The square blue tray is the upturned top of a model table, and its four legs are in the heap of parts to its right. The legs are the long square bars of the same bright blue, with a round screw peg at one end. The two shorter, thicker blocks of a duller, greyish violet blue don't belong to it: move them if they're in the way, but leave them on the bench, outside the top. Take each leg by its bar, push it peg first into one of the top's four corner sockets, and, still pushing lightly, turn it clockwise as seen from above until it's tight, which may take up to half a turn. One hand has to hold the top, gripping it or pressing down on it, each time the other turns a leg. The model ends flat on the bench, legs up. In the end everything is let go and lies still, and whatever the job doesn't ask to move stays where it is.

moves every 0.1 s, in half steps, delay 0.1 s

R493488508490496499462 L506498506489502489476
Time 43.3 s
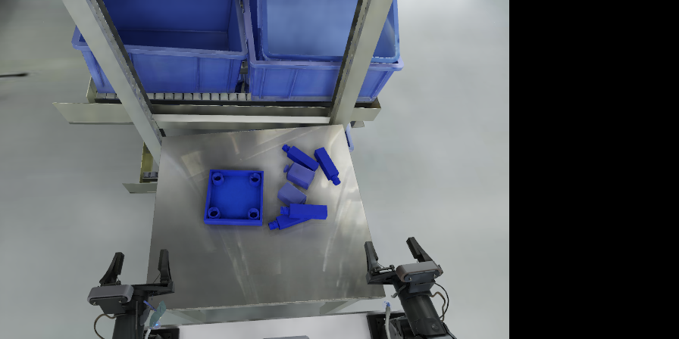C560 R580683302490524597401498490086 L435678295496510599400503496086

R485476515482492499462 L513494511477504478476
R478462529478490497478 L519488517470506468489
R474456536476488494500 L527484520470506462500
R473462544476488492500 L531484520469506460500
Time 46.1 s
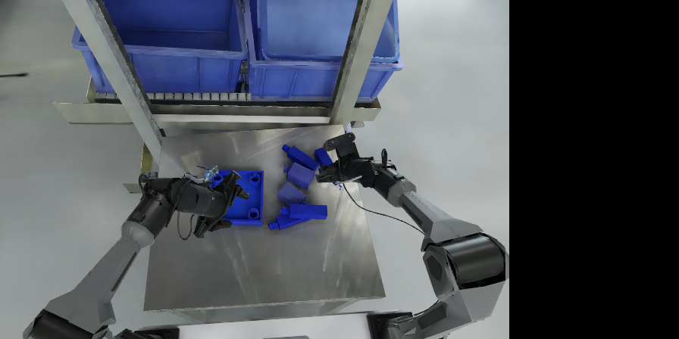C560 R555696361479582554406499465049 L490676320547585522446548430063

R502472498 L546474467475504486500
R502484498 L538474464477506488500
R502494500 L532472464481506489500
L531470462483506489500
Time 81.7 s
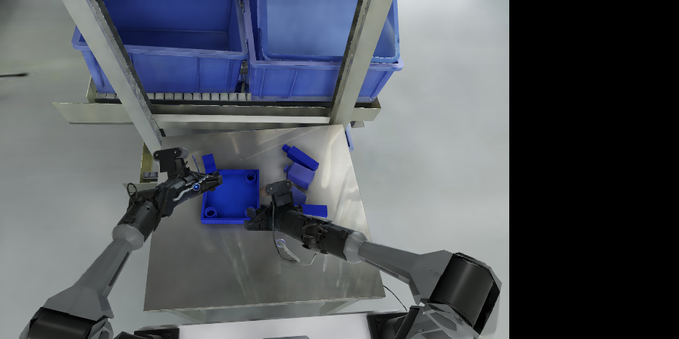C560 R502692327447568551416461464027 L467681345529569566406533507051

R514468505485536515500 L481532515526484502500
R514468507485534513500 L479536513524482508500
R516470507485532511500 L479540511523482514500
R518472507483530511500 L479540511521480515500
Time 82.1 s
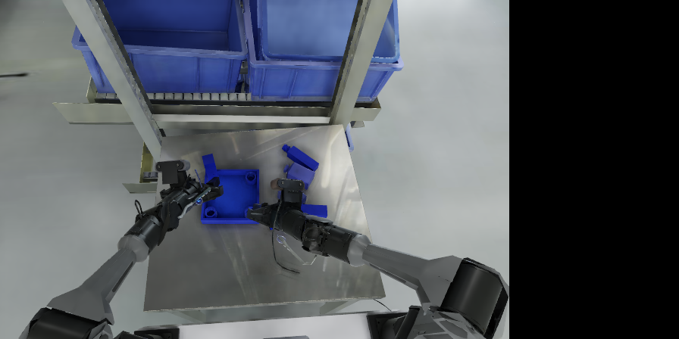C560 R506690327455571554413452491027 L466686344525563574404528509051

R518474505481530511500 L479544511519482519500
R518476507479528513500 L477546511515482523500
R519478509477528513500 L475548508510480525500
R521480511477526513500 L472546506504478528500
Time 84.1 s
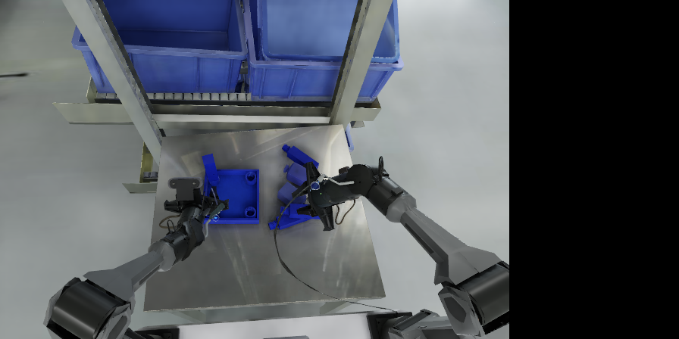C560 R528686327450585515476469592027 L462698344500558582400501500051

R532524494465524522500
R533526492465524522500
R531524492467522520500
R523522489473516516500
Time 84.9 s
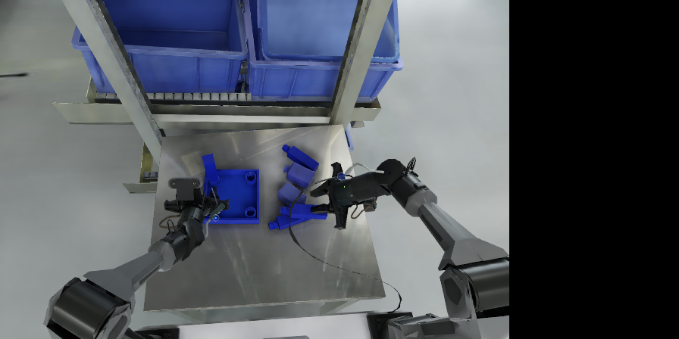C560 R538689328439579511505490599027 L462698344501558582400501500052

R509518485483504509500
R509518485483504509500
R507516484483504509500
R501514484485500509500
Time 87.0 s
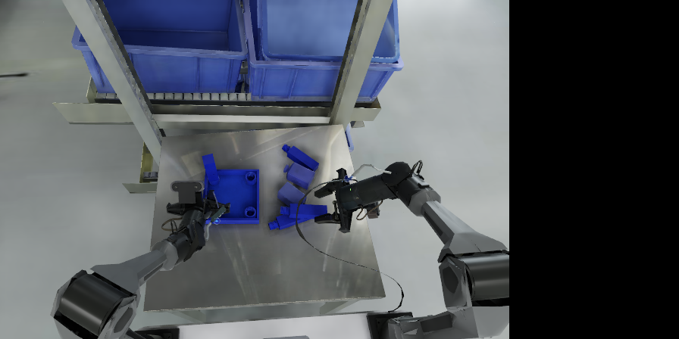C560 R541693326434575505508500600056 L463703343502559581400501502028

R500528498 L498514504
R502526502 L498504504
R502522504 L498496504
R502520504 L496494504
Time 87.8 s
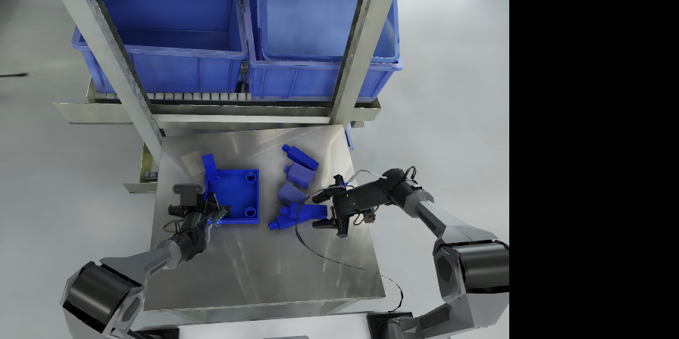C560 R540700325434575504507501600056 L463706344502559581400501501028

R502504502
hold
hold
hold
R502502500500500500460 L500498500502498500472
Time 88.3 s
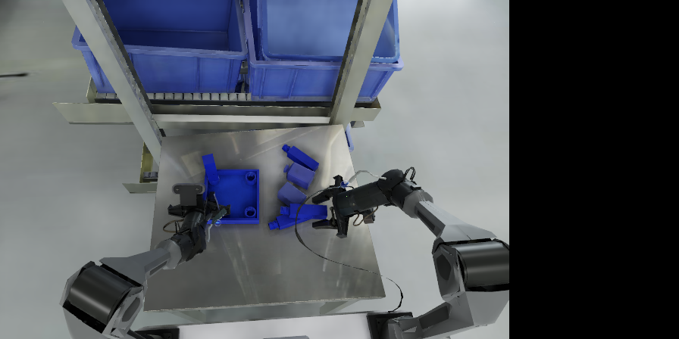C560 R540700325434575504508501600056 L463705344502558581400501501028

R502502500500500500460 L500498500502498500472
R502502500500500500460 L500498500500500500488
R500500500500500500471 L502500500500500500495
R500500498500500500471 L502500500500500500495
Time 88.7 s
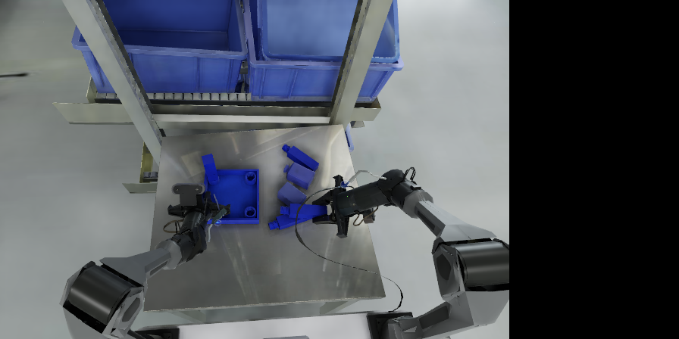C560 R540701325434575505507501600030 L463705344501558582400501501006

R500500498500500500471 L500500500500500500495
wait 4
R500476500
R500450500
R492428505506494500490
R483416513514490501490
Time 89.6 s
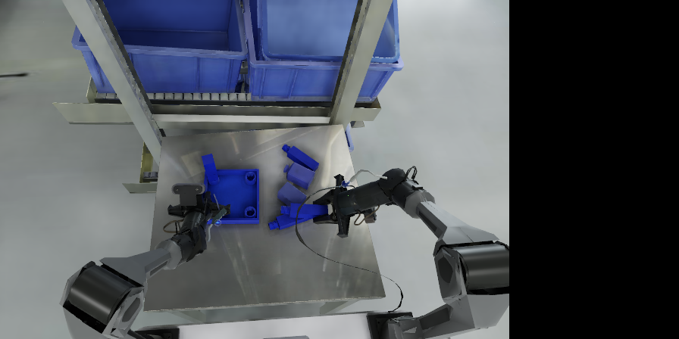C560 R541698325434575504508501600030 L463705344501558582400501500006

R469420520524480502490
R460426525532474502490
R456432527538468500490
R456438529540466501490
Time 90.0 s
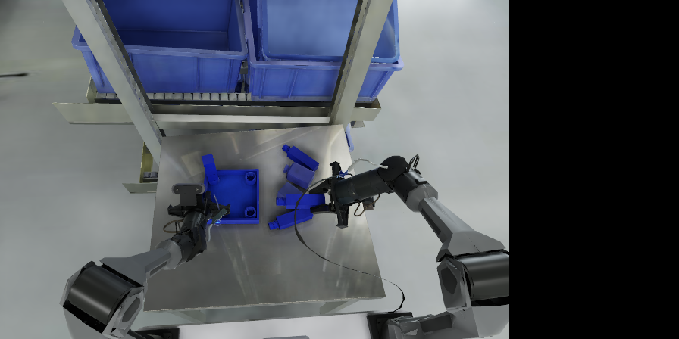C560 R536687329433574506498490599030 L463705344501558582400501500006

R458444527542464501490
R460450527542464501490
R462456528540464501490
R464458530540464499490
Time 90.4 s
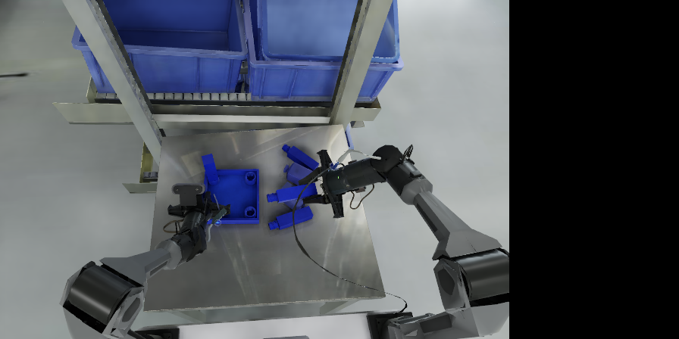C560 R530681333432573508479470593030 L463705344501558582400501500006

R464460528542464499490
R466462528542464499490
R466462526544464501490
R466462528544466501490
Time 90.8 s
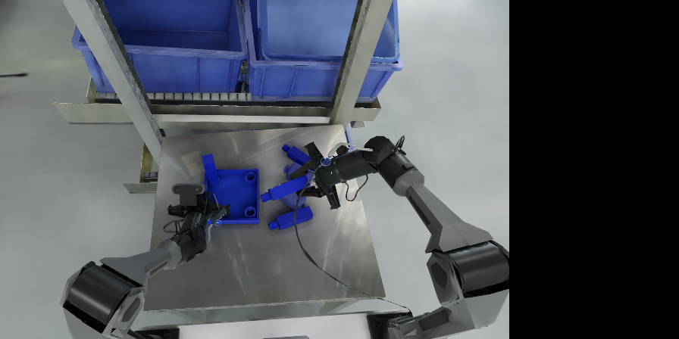C560 R526677336431572507460454579030 L463705344501558582400501500006

R466464528544466501490
R466462528544466501490
R468462526544466501490
R468462524544464501490
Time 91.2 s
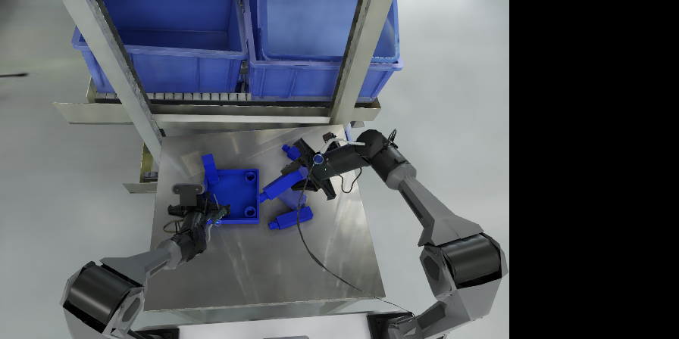C560 R521675339430571507446441559030 L463705344501558582400501500006

R468464524546464499490
R468464524546464499490
R470464526546466501490
R470462526546466501490
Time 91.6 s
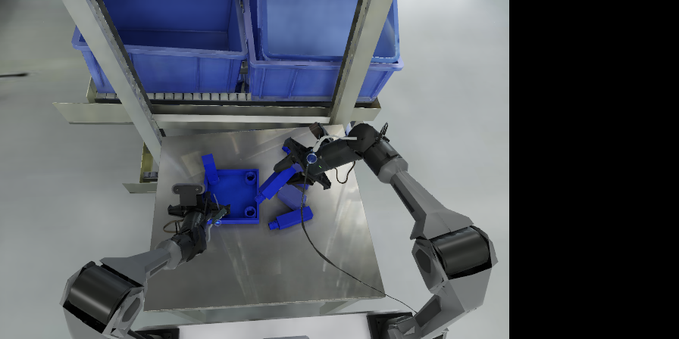C560 R517674342430571506435432534030 L463705344501558582400501500006

R470462524548466501490
R471462522548466501490
R471462522548466503490
R470462524548466503490
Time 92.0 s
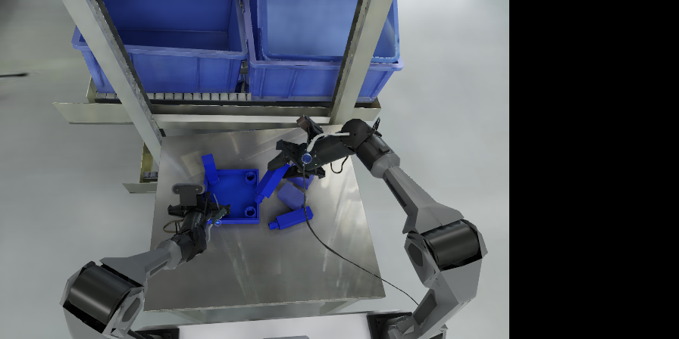C560 R514674345429570505430429507030 L463705344501558582400501500006

R470462524548466503490
R471460522548466503490
R471460522548466503490
R471458522548466503490
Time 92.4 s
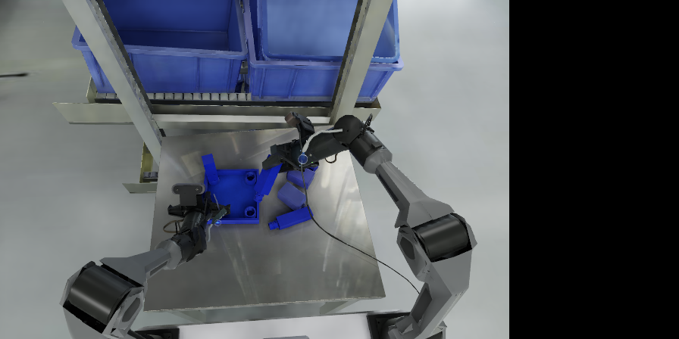C560 R510674348429570504431431478030 L463705344501558582400501500006

R473458522548468503490
R473458520548468503490
R473458520550468503490
R471458520550466503490
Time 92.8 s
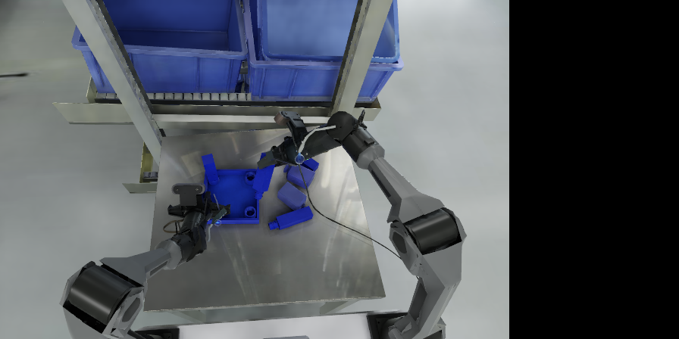C560 R507674350429570504437439452031 L463705344501558582400501500006

R471458520550466505490
R471458520550468505490
R473456520550468505490
R471454518550468505490
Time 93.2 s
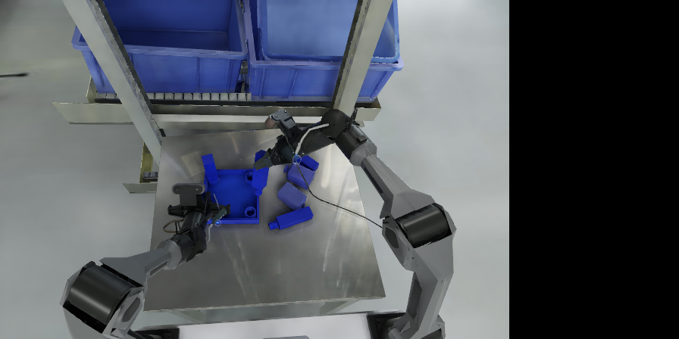C560 R504675352429570503449451429031 L463705344501558582400501500006

R473454518550468505490
R473454518550468505490
R473454518550468505490
R473454518550468505490
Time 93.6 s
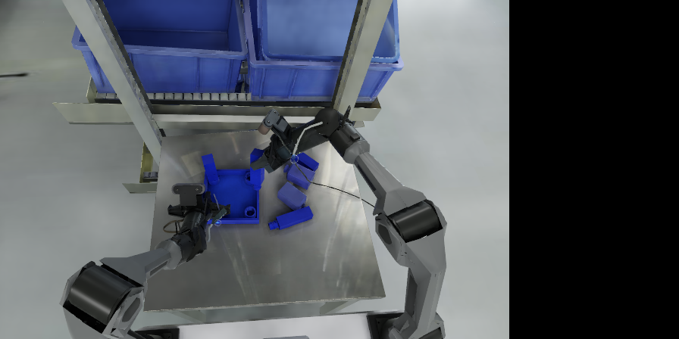C560 R501676354429570503465468412031 L463705344501558582400501500006

R473454518548468507490
R473454516548468507490
R475460514544474507490
R477464513538480508490
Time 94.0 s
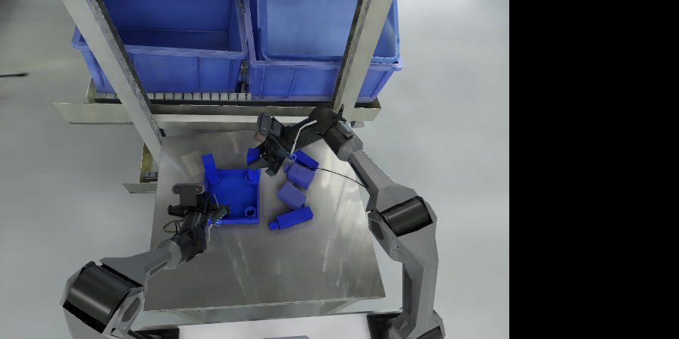C560 R498677356429570501484486402031 L463705344501558582400501500006

R479460511528488508490
R483460513521496509490
R485458513517502511490
R485464513515504511490
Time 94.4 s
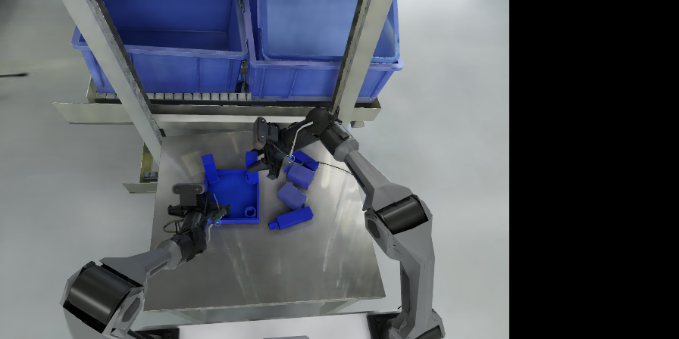C560 R497680356429570500494494400031 L463705344501558582400501501006

R487468511513504511490
R489474509511504509490
R490476505510504507490
R492474505508504507490
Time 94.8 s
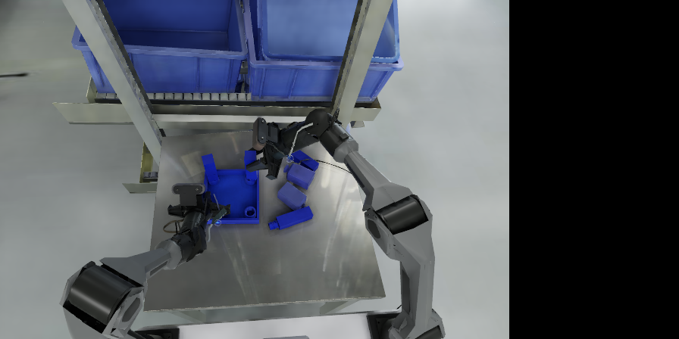C560 R496680357427569502494497400031 L463705344501558582400501501006

R494474504508504505490
R496474504506504504490
R496472504506504504490
R496472504506504504490
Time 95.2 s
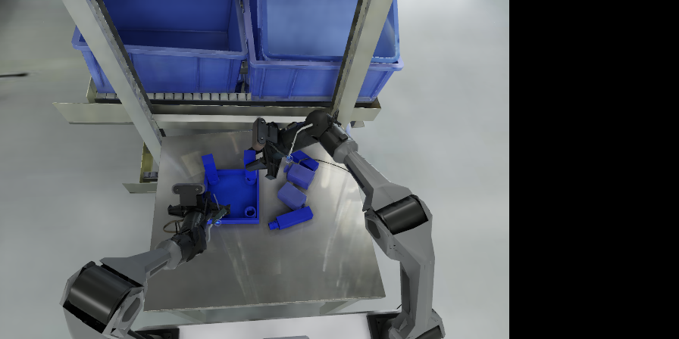C560 R495680357427568503494498400031 L463705344501558582400501501006

R496474502506504504490
R496476502504502504490
R496476502504502504490
R496478504504502504490
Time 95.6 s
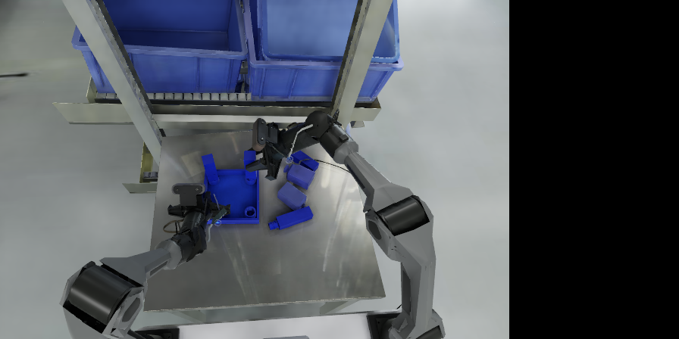C560 R496680357427568503493498400031 L463705344501558582400501501006

R496480504504502502490
R496484504
R496488504
R498492504
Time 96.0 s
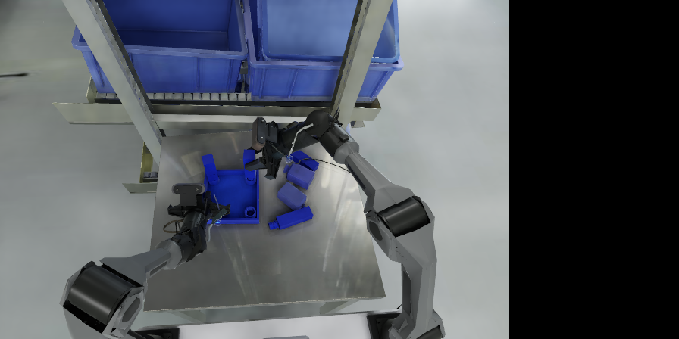C560 R495678357427568504493498400031 L463705344501558582400501501006

R500496504
hold
hold
hold
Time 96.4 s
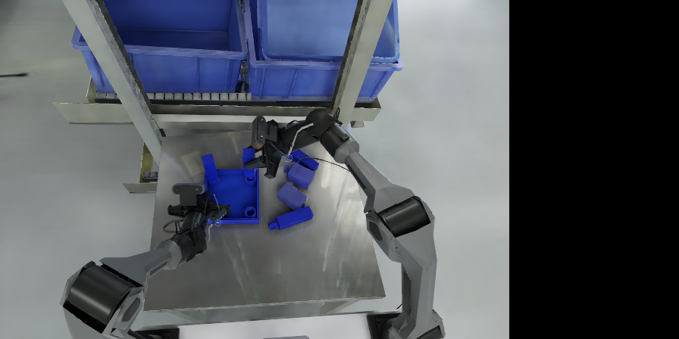C560 R495677357426567505492499400031 L463705344501558582400501501006

hold
R504504504
R506510506500502502490
R506516506
R506524506
R506528504
R504530502
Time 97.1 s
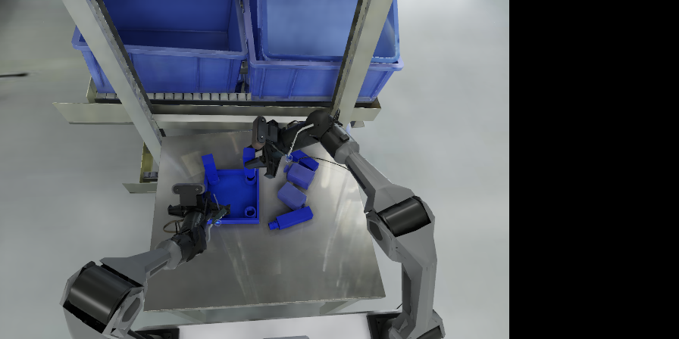C560 R495678358426567506492501400031 L463705344501558582400501501006

R504532502
R502534502
R502534502
R500536502
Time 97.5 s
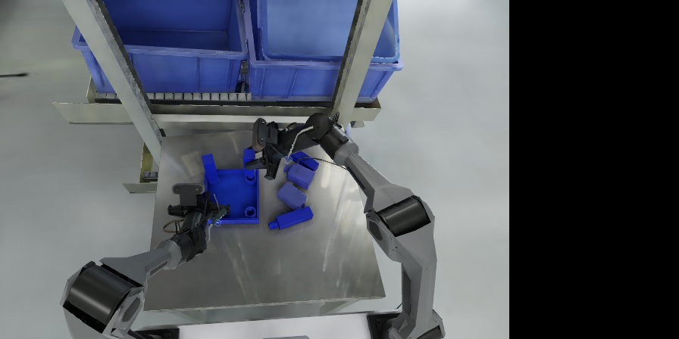C560 R495680358425566507492501400031 L463705344501558582400501501006

R502534502
R502532502
R502530502
R502524504
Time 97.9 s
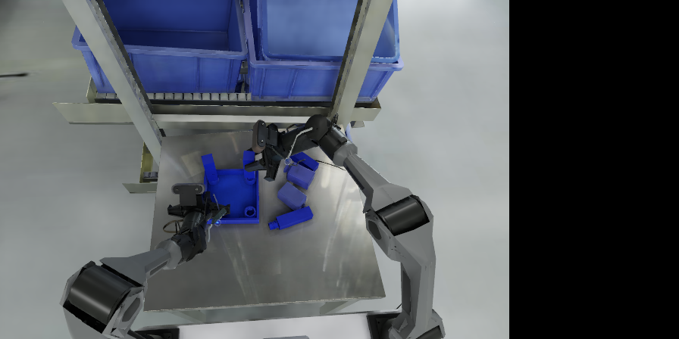C560 R495682358425566506492500400031 L462705344501558582400501500006

R502520504
R502520502
R502520502
R502516502
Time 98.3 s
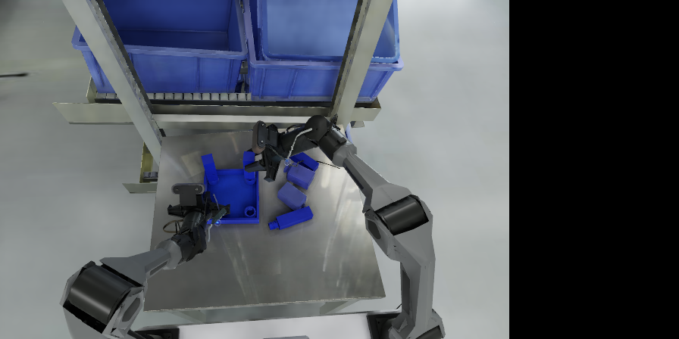C560 R495683358425566506492500400031 L462705344501558582400501500006

R502514504
R502512502
R502510502
R502506502
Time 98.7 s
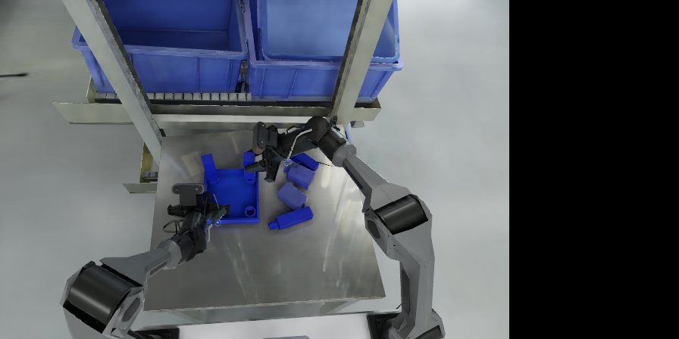C560 R495684358425566506492500400031 L462705344501558582400501500006

R502504502
R502504502
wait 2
R502514500
R504522498
R504526498
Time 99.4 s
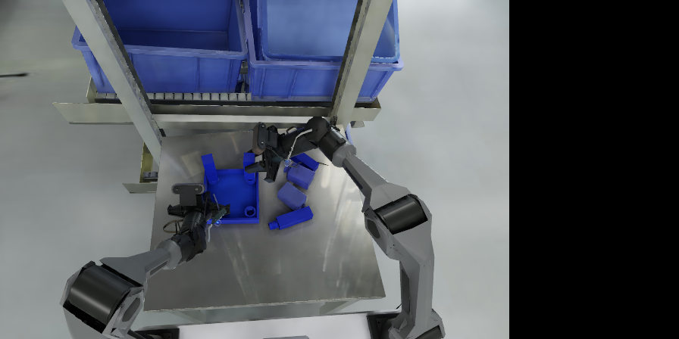C560 R495685358425566506492500400031 L462705344501558582400501500006

R504530498
R504534498
R504534498
R504532498496516496490
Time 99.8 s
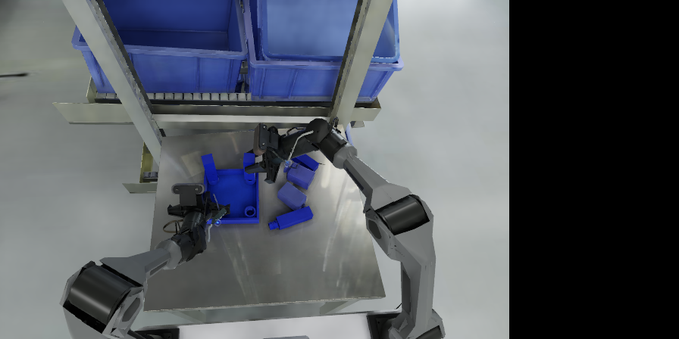C560 R495685358424564507492501400031 L462705344501558582400501500006

R506534498496530496490
R506534500496542496490
R506534500494546496490
R506534500494548496490
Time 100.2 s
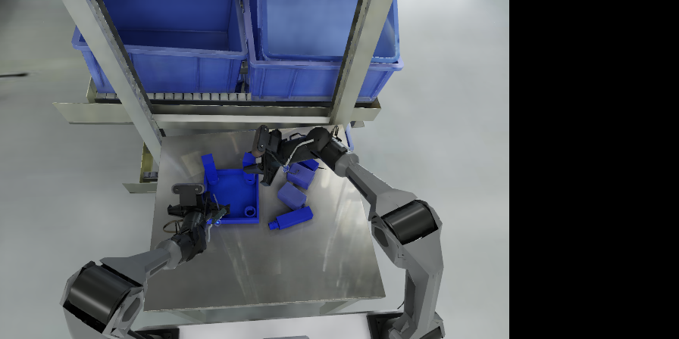C560 R495685358425564519475501403031 L462705344501558582400501500006

R506534498494548496490
R508534499494548496490
R506532498494548496490
R506530498494546496490
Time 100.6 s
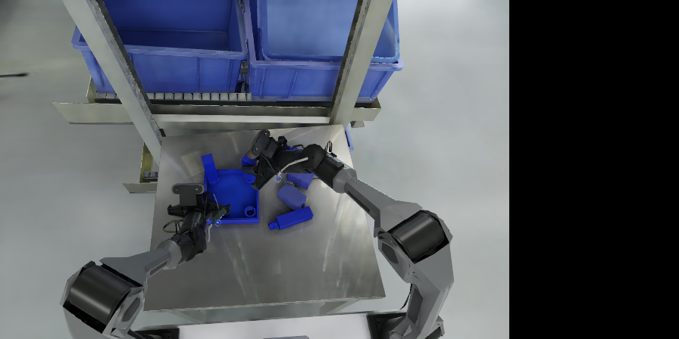C560 R495685359433563539450500413031 L462705344501558582400501500006

R508528499494544496490
R508528499494536498490
R506526498494532498490
R506524498496526498490
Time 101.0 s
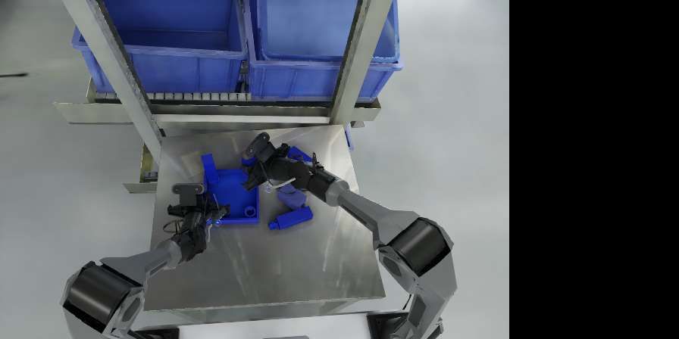C560 R496685359443563553432500427031 L462705344501558582400501500006

R506524498494524500490
R506524498494522498490
R506524496494520498490
R508524497494524500490
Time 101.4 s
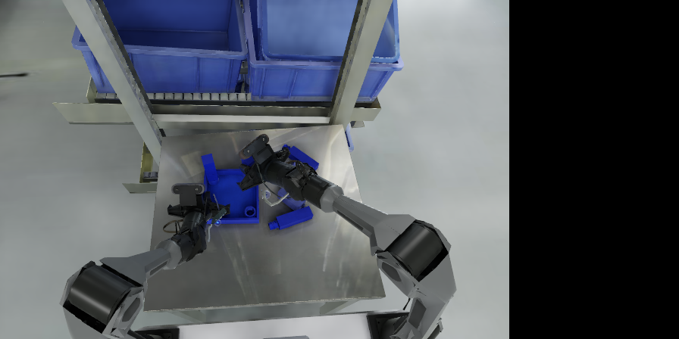C560 R496686359450564559424500435031 L462705344501558582400501500006

R508526497494524498490
R508526497492532499490
R510526497492536497490
R512526499492544497490
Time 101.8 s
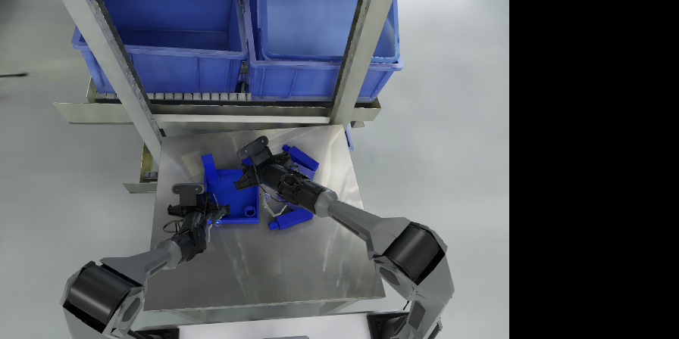C560 R496686359457563565417500445031 L462705344501558582400501500006

R514526499492552499490
R514524499494556500490
R514524499494558500490
R516524499496560500490
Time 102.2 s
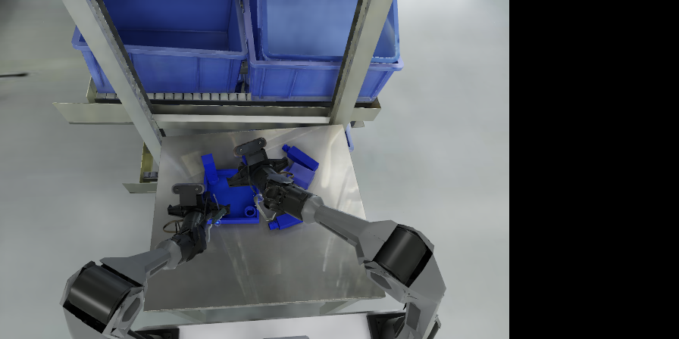C560 R497686359473565571406499465031 L462705344501558582400501500006

R516522499498560500490
R514522499498560500490
R514520499500558500490
R514520499500558500490
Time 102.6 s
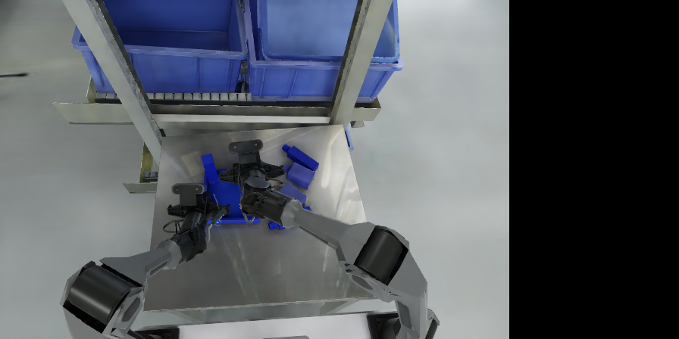C560 R497686358494566575400499493031 L462705344501558582400501500006

R514518497502558500490
R514518497502544500490
R512518499504528500490
R512518499504518500490
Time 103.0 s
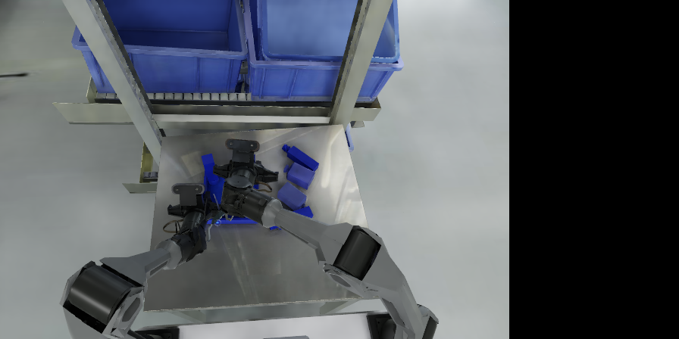C560 R497686358511567574401499515031 L462705344501558582400501500006

R500500500500500500490
hold
R500500500
hold
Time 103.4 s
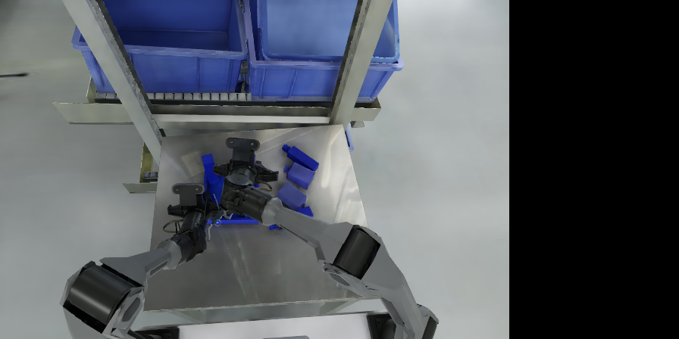C560 R497686358510569572401499515031 L462705344501558582400501500006

R500500500506502498490
R498490504508502499532
R498480506512502501532
R504482506514486497526
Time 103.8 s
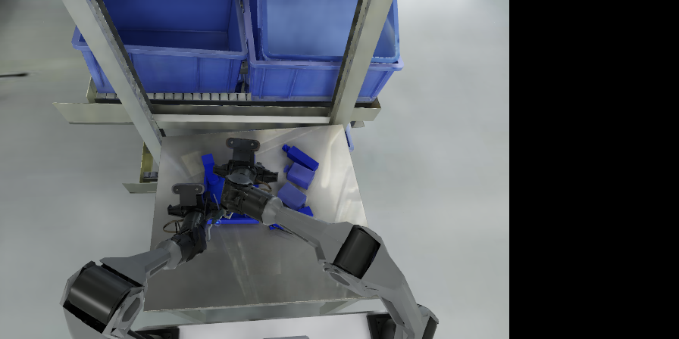C560 R497688357509571569401497515046 L462705344501558582400501500006

R515462513525468490506
R515448519529454490500
R510438527529450490500
R506436528527446492500
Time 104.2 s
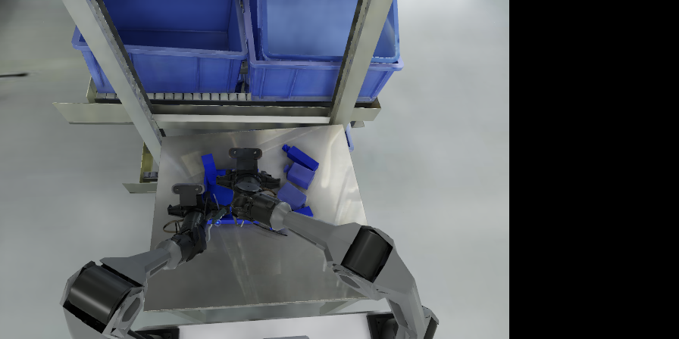C560 R497693354498572569400496501061 L463705344501558582400501500006

R504440526525446492500
R503446522525444492500
R499448518523444491500
R495452516521446491500
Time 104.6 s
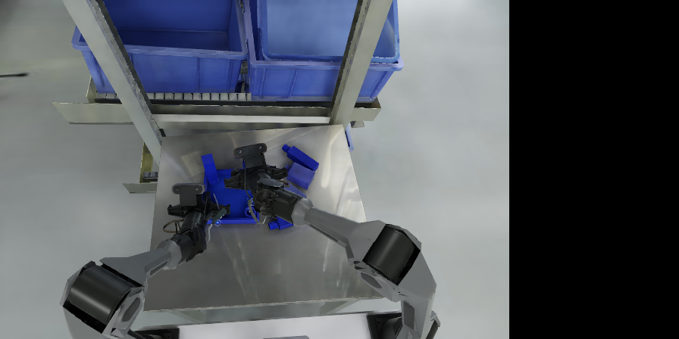C560 R497691357478570568403495474061 L463705344501558582400501500006

R493454514520446493500
R493456512520452495500
R493456510520456495500
R491456509520462497500
